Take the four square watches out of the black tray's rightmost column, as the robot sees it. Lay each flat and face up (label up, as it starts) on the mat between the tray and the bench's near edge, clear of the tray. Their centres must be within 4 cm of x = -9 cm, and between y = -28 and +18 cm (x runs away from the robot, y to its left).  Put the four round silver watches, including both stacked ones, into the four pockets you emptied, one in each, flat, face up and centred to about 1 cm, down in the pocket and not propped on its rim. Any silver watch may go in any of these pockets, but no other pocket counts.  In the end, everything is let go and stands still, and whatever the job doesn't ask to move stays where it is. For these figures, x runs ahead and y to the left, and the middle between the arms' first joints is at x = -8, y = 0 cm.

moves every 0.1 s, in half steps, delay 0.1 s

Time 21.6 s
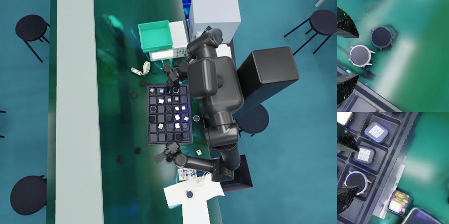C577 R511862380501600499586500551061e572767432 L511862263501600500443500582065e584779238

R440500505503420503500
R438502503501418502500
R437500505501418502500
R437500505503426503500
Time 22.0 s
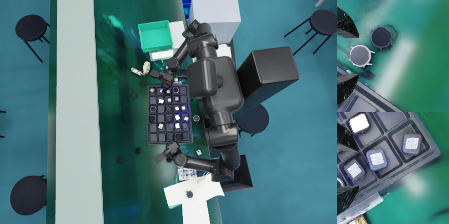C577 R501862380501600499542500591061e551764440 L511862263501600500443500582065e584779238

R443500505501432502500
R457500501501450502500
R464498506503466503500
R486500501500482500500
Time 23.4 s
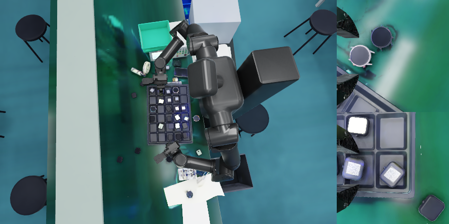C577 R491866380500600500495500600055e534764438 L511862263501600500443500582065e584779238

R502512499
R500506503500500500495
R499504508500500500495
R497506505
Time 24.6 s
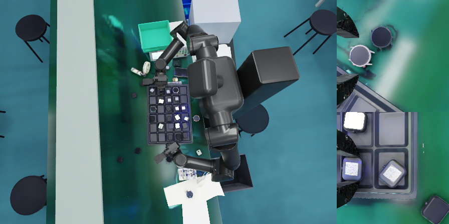C577 R491870380500600500496500600044e535766437 L511862263501600500443500582065e584779238

R500500500500500500494
R500496500500500500504
R500490500
R500480503
R498470504
R498464504
R497462503
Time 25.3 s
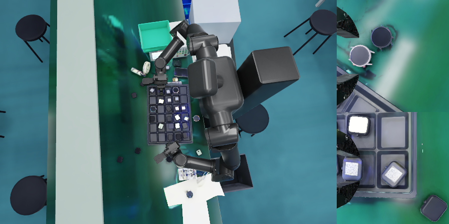C577 R491865380500600499495501600044e535764439 L511862263501600500443500582065e584779238

R497478503
R497492503
hold
hold
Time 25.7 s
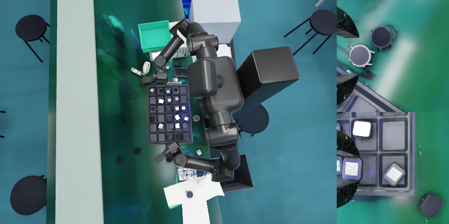C577 R491862380500600499495501600044e535763440 L511862263501600500443500582065e584779238

hold
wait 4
R522500495502498499490
R545500489
R582502477500496500490
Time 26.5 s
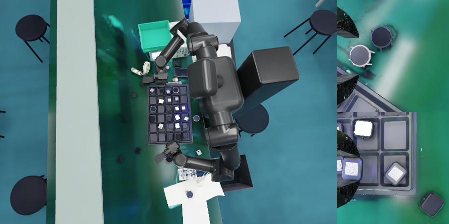C577 R493861380500600500495500600044e536762441 L511862263501600500443500582065e584779238

R609502473500494500490
R637500466499492496490
R646500464499492496504
R652500462499492496500
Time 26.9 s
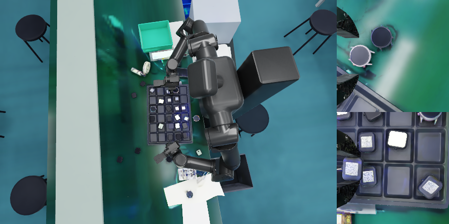C577 R513861375498600501492499600043e546761443 L511862263501600500443500582065e584779238

R653500461499494496490
R652498456497494497490
R652498459497494497490
R627522466498494494504
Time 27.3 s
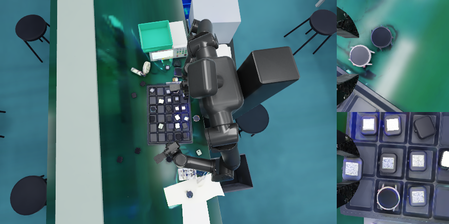C577 R541861368497600501487498599043e559761442 L511862263501600500443500582065e584779238

R599544473498496494500
R551550487
R526546494
R503530497500500500507
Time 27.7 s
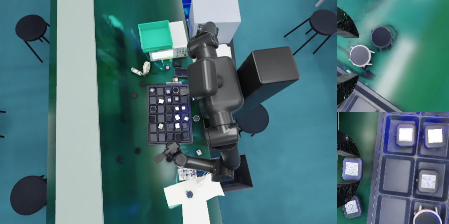C577 R557869364500600500485500599043e567763438 L511862263501600500443500582065e584779238

R500514497
R501504494500500500514
R502500496500500500510
R502500496500500500507
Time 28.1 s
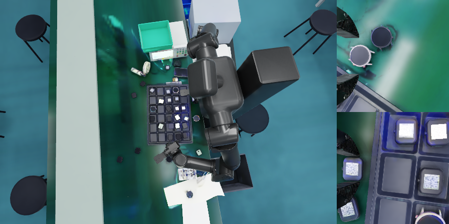C577 R557872364500600501485499599049e567764437 L511862263501600500443500582065e584779238

hold
hold
hold
hold
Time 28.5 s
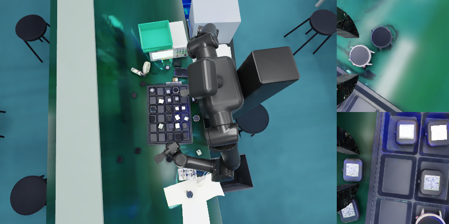C577 R557872364500600501485499599053e568764437 L511862263501600500443500582065e584779238

hold
R499474496
R500450490499498498500
R505450449497496500508
R505462414498494501508
R511478377496492498509
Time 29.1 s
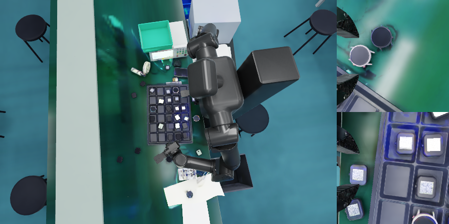C577 R557864358500600502483498599056e569766434 L511862263501600500443500582065e584779238

R509494372497490500505
R508502380498492501500e528556392
R509502390497492500500e528542398
R507502422
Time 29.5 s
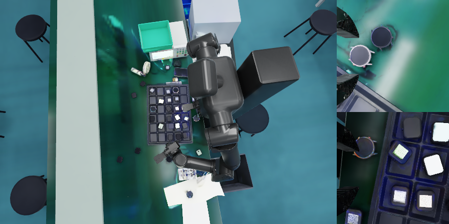C577 R560863334500600500477500597063e573777416 L511862263501600500443500582065e584779238

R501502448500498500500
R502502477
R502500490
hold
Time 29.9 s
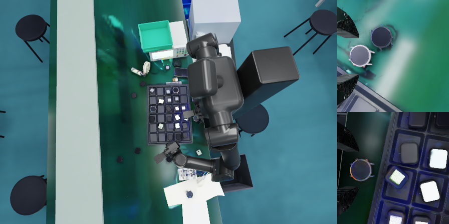C577 R560863325500600500475500597063e575781406 L511862263501600500443500582065e584779238

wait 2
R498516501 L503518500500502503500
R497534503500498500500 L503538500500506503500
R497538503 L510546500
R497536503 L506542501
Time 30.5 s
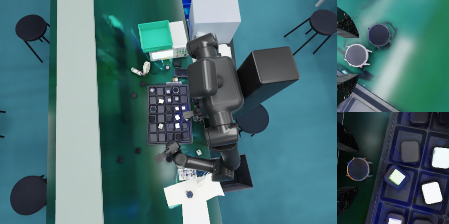C577 R560867325500600500474500597063e574781405 L511867262499600500444499583065e584779238

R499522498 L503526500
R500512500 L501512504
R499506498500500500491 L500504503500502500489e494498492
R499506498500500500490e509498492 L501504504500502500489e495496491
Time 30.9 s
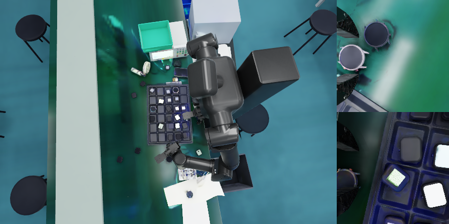C577 R560870325500600500474500597064e573782405 L511872262500600500445500583064e583779239

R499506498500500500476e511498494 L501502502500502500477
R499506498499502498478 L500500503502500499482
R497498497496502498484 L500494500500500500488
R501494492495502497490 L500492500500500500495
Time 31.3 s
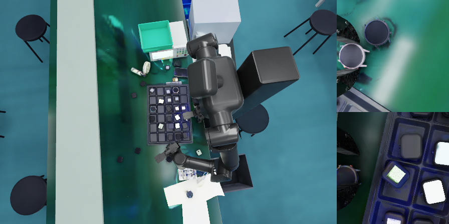C577 R560870327499600503473497596049e574782404 L511872263500600500445500584045e582779238

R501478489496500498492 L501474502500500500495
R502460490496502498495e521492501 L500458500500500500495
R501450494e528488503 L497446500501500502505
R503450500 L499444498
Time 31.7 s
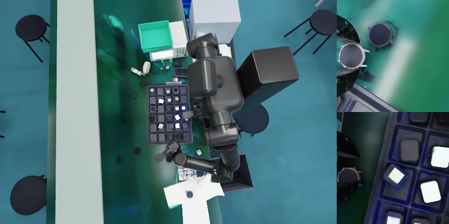C577 R560865326500600501473499596040e575781405 L511866263500600500445500584045e583778237

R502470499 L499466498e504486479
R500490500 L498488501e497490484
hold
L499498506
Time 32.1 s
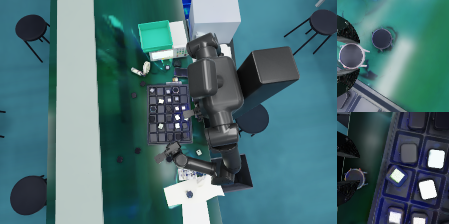C577 R560860325500600500474500597040e578780405 L511860262500600500445500584045e584776234

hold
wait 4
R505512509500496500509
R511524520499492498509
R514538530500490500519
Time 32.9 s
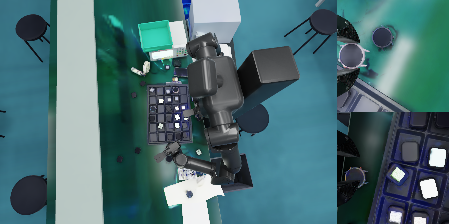C577 R561861327500600500473500596044e577779407 L511860263500600500445500584045e584776234

R515544534500490500514
R512542524500494500511e505494509
R504536515501496502505e510498497
R504522502
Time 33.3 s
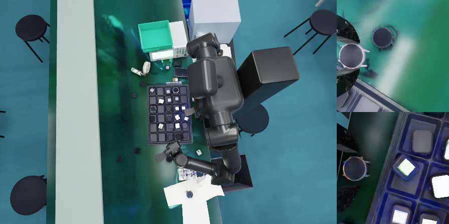C577 R563869333500600500467500594060e576779410 L511860263500600500445500584045e584776234

R502512499
R499504496499500498493
R497502497500500500493
R496502495500502500480
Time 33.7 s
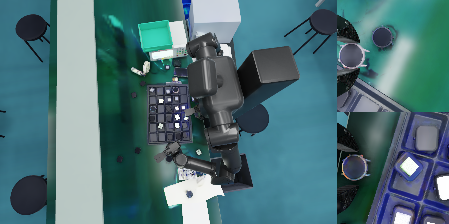C577 R563871333501600500467500594058e577778410 L511860263500600500445500584045e584776234

R499500496498502501483
R497496497498500501488
R499492498500500500493
R502476499500500500493e519492498
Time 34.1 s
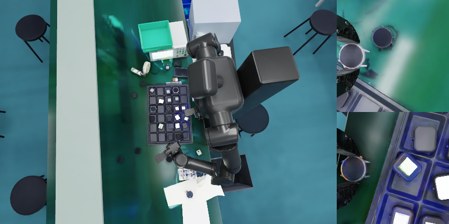C577 R563871333500600500467500594047e578778410 L511860263500600500445500584045e584776234

R502462499500500500493e526488497
R503452497
R500450497
R500470497
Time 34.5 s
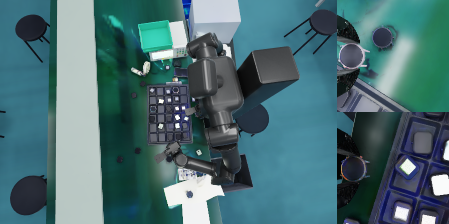C577 R563863333500600501467500594047e581777410 L511860263500600500445500584045e584776234

R502492499
hold
hold
R482500512500508500490 L514500517500502500500
R463498525500518500490 L529500536500506500500
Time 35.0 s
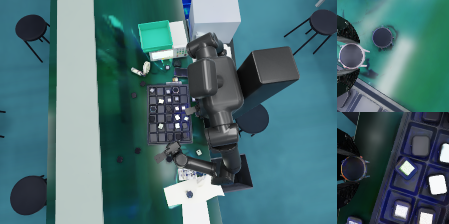C577 R563861333500600500468500595047e581776410 L511860263499600500446500584045e585776234

R434496543500530500490 L554502567500510497500
R419494553500538500504 L568502584500512497500
R404496562501546502500e519484511 L582502604502514499500e546496525
R402496564501548502490e521488501 L588502612502514499500e547494529
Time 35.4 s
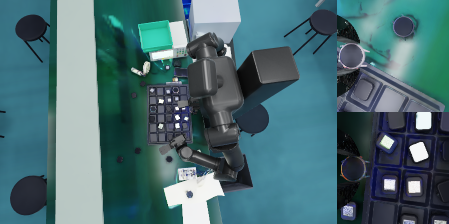C577 R550860341501600500489500599047e581774414 L521860275499600499451501587045e591776239

R405498561501552502490 L593500618503516497500
R405498561501556502490 L593500618503516497500
R411500559501558502504 L593498618503516497500
R411502559501560502500 L593498618503516497500
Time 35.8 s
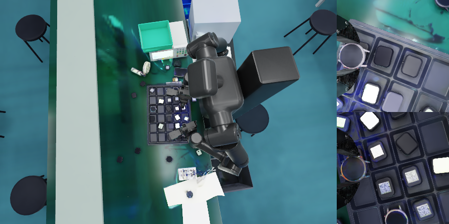C577 R531859353500600500527500596047e584773413 L538860297499600499461501592045e600776246

R419504555500562500490 L592498616502516499500
R419506555500564500490 L592500616502516499500e549490573
R419508553500566500490e479518484 L577528595503512497500e536492566
R421508549501566502504e470522488 L561552569503508495500
